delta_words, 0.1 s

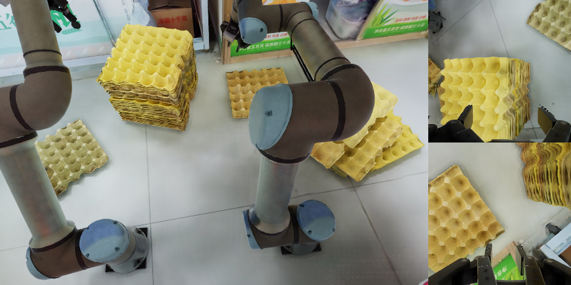R 71 685 837, -9 95 29, -86 -22 47, 35. L -493 526 747, 49 86 -11, -85 50 17, 87. Camera 962, -1 87 50, 100 1 0

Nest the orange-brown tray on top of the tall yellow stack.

R right 72 down 98 near 2 tipnear 3 cw 6 tipright 6 L right 0 open 1
